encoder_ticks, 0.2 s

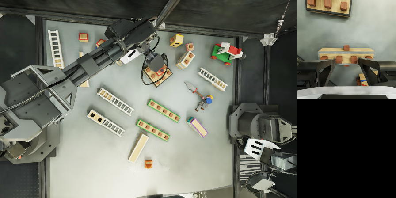R joints 8 -30 35 0 85 -60, -25 -273 197, -1 1 -100, -34 -94 -1, 34. L joints 39 29 -9 1 72 85, 311 111 56, -2 2 -100, -73 68 3, 45. Camera 144 198 711, -3 -24 -97, 1 -97 24
2141,1710,2444,2046,3015,1361,34,2490,2380,1944,2055,2869,3010,45

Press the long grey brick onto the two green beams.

2141,1710,2444,2046,3015,1361,35,2431,2353,1882,2054,2937,2934,0
